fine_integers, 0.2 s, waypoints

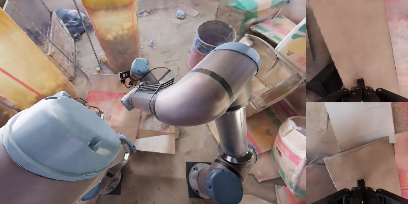R 595 176 202, 33 32 -89, -92 33 -23, 0. L 202 318 204, -34 -31 -89, 91 -33 -23, 1. Camera 82 0 945, 42 3 -91, 3 -100 -1
59456,17551,20214,-15883,21417,774,22,20250,31832,20366,24152,17822,-7359,73

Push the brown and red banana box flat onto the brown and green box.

60856,17469,18521,-15847,21404,785,0,18825,31728,18657,24151,17805,-7419,52
